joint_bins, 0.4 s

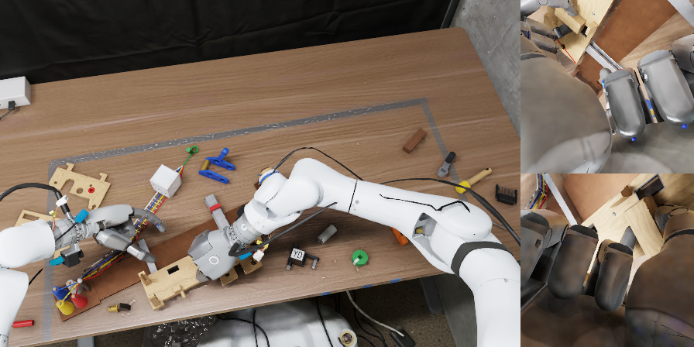R joints 1 -26 -75 -91 -97 54 -14, 407 126 44, 45 19 -87, 31 -95 -4, 23, tips -60 -147 231, -58 -178 232, -30 -145 134, -9 -147 130, 10 -154 122. L joints 47 60 13 -89 -12 -16 -59, 431 239 135, -53 -53 -66, 84 -20 -51, 80, tips -71 123 225, -74 220 225, -30 153 127, -9 155 123, 10 161 115. Camera 47 80 1131, 46 -9 -88, -19 -98 0

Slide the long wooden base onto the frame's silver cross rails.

131 132 127 136 125 128 122 0 128 128 128 128 128 128 128 128 128 128 128 128 128 128 128 128 128 128 128 128 128 128 214 128 128 128 128 128 128 128 128 128 128 128 128 128 128 128
